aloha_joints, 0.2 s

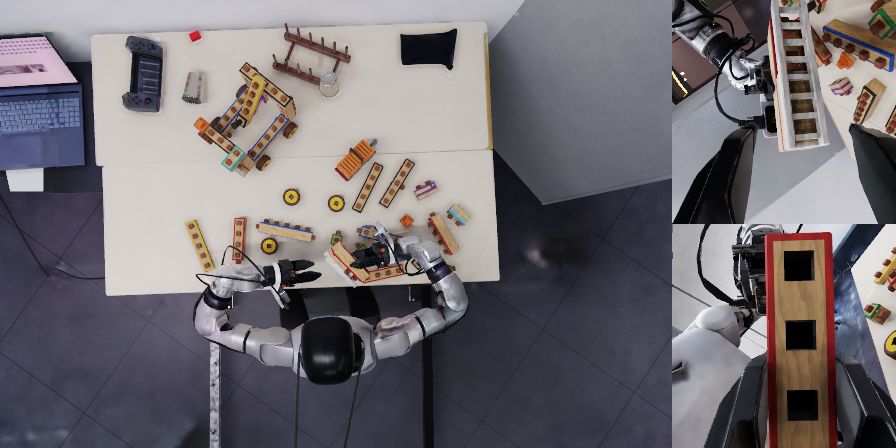R joints -39 -69 38 -5 99 44 66, 197 -66 187, -14 99 10, 51 16 -85, 31. L joints -38 73 -9 -20 28 -68 -16, 185 38 217, 2 -93 -38, 49 34 -80, 50. Camera 240 -24 1505, 5 -1 -100, -9 -100 0
[-0.671, 1.269, -0.165, -0.353, 0.482, -1.184, -0.282, 0.61, -0.677, -1.199, 0.671, -0.083, 1.731, 0.763, 1.159, 0.38]

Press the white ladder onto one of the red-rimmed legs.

[-0.633, 1.321, -0.072, -0.263, 0.467, -1.306, -0.223, 0.62, -0.532, -1.507, 0.603, -0.055, 1.751, 0.759, 1.230, 0.00]
